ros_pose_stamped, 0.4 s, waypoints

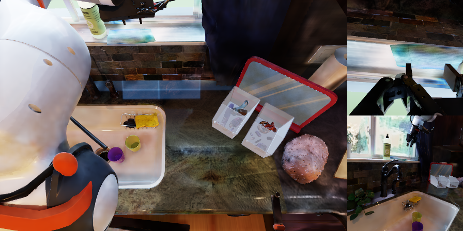R 732 47 418, 34 8 -94, -24 97 0, 50. Camera 165 -171 850, 47 7 -88, 13 -99 -1
pose: {position: {x: 0.7318, y: 0.0474, z: 0.4183}, orientation: {x: -0.120, y: 0.977, z: 0.020, w: 0.176}}
gripper: {position: 0.0501}

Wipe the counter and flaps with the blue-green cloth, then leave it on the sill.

pose: {position: {x: 0.7249, y: 0.0442, z: 0.4121}, orientation: {x: -0.113, y: 0.977, z: 0.021, w: 0.181}}
gripper: {position: 0.0505}
